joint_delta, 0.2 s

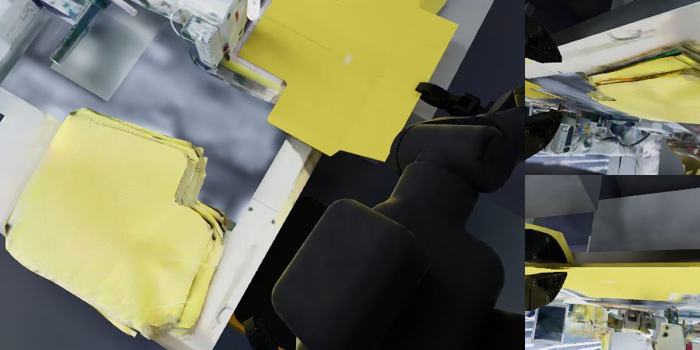R joints 52 -45 12 -47 39 -21 -73, 6 -598 47, 92 -17 -34, 35 0 94, 10. L joints 68 41 -15 -114 105 -4 -38, 101 167 109, 82 -50 -30, 34 0 94, 57. Camera 161 22 1145, 10 -17 -98, -87 -50 0

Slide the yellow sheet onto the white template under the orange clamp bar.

R500500500499500502499490 L500500500500500500500501
